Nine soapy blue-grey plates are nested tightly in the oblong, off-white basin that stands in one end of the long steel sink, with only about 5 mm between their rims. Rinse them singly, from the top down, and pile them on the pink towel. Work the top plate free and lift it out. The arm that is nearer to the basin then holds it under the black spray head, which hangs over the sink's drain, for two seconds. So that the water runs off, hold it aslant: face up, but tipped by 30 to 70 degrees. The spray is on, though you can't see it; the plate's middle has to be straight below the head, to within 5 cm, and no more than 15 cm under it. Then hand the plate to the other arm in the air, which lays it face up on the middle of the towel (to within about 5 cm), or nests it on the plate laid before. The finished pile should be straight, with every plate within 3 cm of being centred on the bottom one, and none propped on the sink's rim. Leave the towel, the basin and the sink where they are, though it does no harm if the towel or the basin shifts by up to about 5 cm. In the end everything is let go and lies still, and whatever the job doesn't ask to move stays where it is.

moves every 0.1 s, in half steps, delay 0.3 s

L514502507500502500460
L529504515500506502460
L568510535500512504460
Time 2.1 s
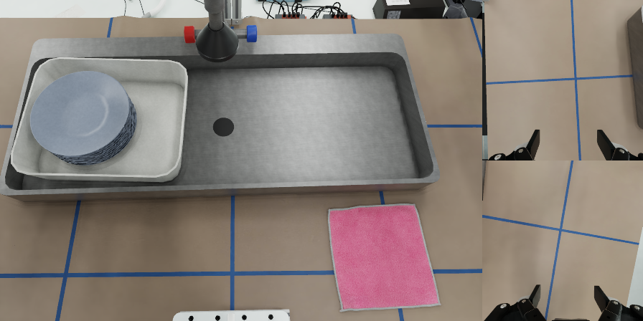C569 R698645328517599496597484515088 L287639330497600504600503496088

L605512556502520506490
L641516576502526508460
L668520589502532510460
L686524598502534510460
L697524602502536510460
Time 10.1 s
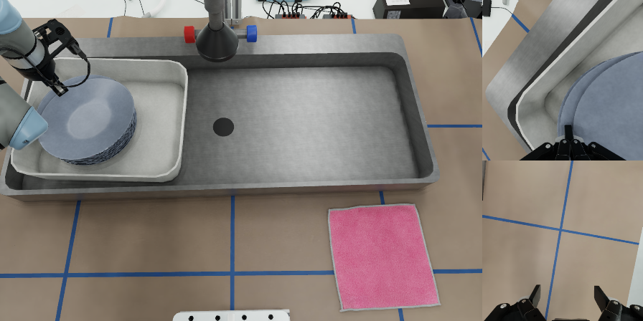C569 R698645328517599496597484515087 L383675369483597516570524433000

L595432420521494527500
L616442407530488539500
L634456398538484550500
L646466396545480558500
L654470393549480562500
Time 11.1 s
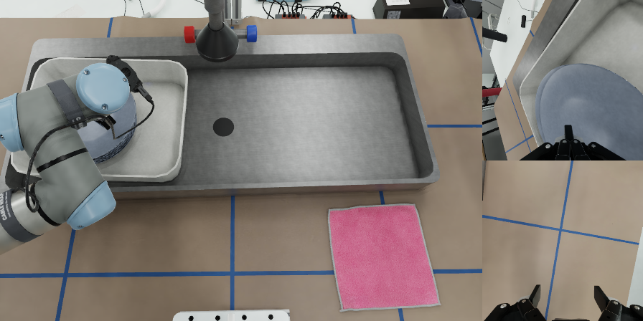C569 R698645328517599496597484515087 L414664345444574537559567455000

L592482442530490537500
L558486463519494523500
L533490481511498512500
L518494489506500506500
L510496496
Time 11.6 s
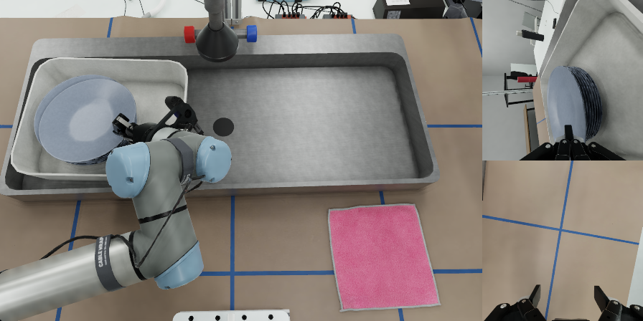C569 R698645328517599496597484515087 L432661333423547544540588476000

L506496498
L504496500
L504496500
L504496502
L504496502
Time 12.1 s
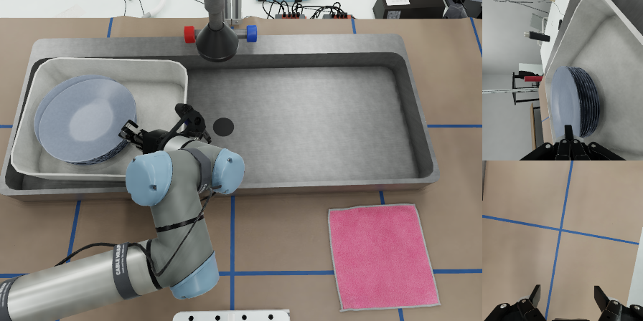C569 R698645328517599496597484515087 L434661331422544545538590478000

L502496502
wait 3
L502504500500498500524
L502512500500498502524
L502524500502498504524
L500536500502500506524
L492536504504500508512
L484532511504500508500
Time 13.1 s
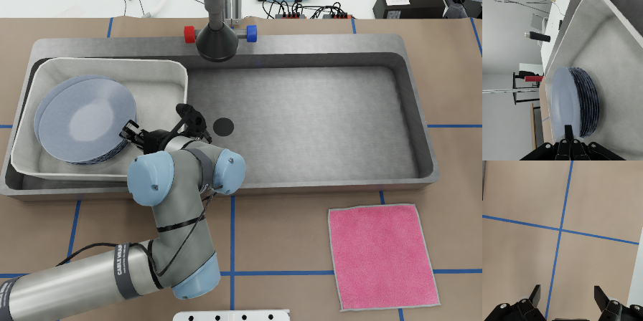C569 R698645328517599496597484515087 L434661331421543544537590479012

L475526515506500510500
L469522519506500510500
L469518517504500508500
L471514515504500506500
L476510511
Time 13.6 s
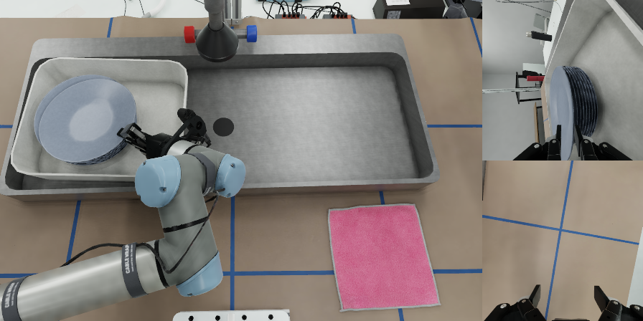C569 R698645328517599496597484515087 L433666333420539545534592481024

L484506509
L488504505
L492502504
L494502502
L494500502
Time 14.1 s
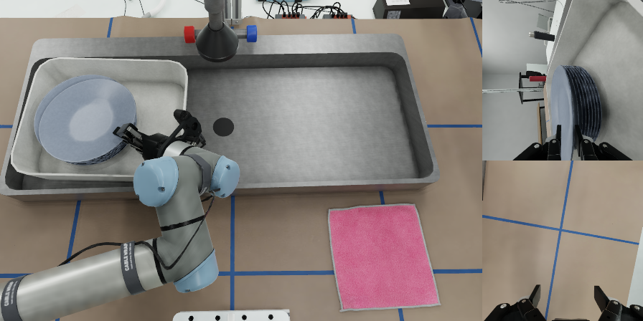C569 R698645328517599496597484515087 L430668334419536546532593482024

L496500502
L496500502
L496500502
L496500502
L496500502
L496500502
L496500502
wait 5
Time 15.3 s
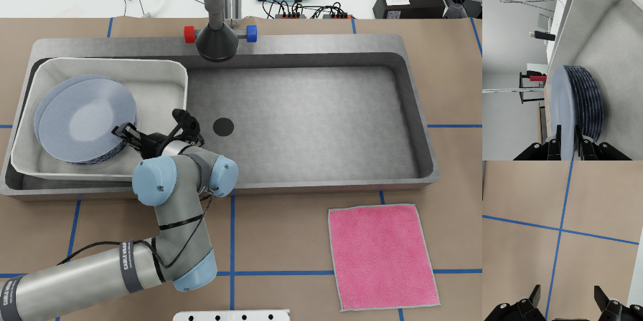C569 R698645328517599496597484515087 L429668335419536546531593483024

R482498501500504504460 L502500498500500500476
R466498499502506508460 L502500498500500500476
R420494499505516520460 L502500498500500500476
R378492501507522530490 L502500498
R332490499512530542461 L502500498500500500488
R300488499512538552476
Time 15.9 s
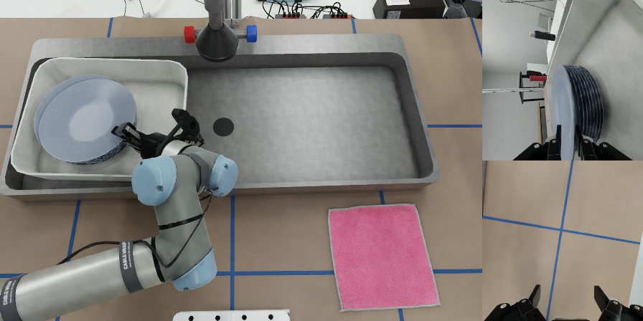C569 R696644328515599497598486513079 L429668335419536546531593483012

R276486500514542555490 L502488498
R264484498515544559493 L502478498
R258482497515544561500 L510446498498508500497
R256482495515544561500 L518420495498516500497
R256480495513544564500 L540398490496534498497
